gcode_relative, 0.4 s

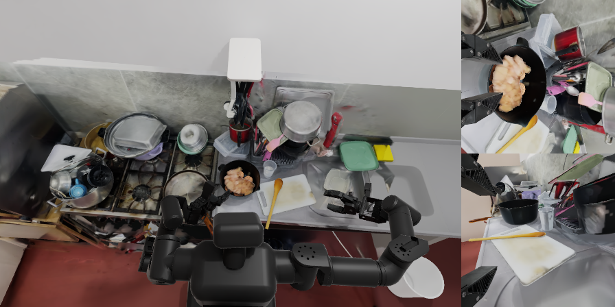R 363 -422 138, 39 81 -44, -19 -39 -90, 108. L 389 59 152, 71 -46 -53, -54 -84 1, 50. Camera -154 10 1321, 54 2 -84, 4 -100 1

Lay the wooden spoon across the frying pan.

T2 G91 G1 X-27.6 Y-52.2 Z-1.1 A2.6 B4.4 C0.6 S45.3
